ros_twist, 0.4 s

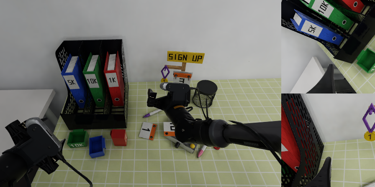R 422 -32 149, 91 26 -32, 17 -94 -29, 83. L 232 285 210, 84 -2 -54, -47 -52 -71, 69. Camera 23 24 591, 67 4 -74, 0 -100 -5

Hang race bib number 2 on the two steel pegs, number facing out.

right_twist: {linear: {x: -0.212, y: 0.060, z: -0.068}, angular: {x: -0.02, y: 0.97, z: 0.57}}
right_gripper: {position: 0.082}
left_twist: {linear: {x: 0.000, y: 0.000, z: 0.000}, angular: {x: 0.00, y: 0.00, z: 0.00}}
left_gripper: {position: 0.069}
